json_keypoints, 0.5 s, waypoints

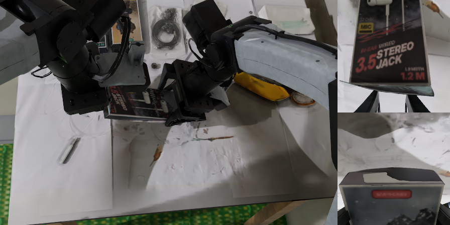R 301 -42 56, -13 55 -83, -98 -20 2, 70. L 273 85 150, 5 -13 -99, -98 -19 -3, 26. Camera 5 -2 713, 39 -6 -92, -3 -100 5
{"right": {"points": [316.5, -108.2, 155.3, 345.1, -33.0, 55.4, 256.8, -51.4, 57.1]}, "left": {"points": [266.7, 100.6, 268.3, 250.5, 80.5, 148.9, 296.0, 89.4, 150.2]}}

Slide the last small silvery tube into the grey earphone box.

{"right": {"points": [316.7, -108.2, 155.3, 343.1, -33.5, 55.5, 259.1, -50.9, 57.1]}, "left": {"points": [182.2, 173.8, 219.0, 207.9, 133.2, 106.5, 242.2, 165.2, 112.8]}}
